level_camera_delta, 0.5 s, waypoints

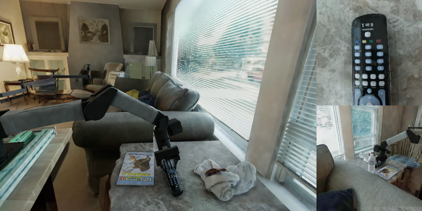R 72 471 594, 30 91 -29, -95 27 -12, 45. Camera 498, 1 28 96, 100 -4 0

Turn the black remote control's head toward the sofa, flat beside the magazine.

R501498500500500500512
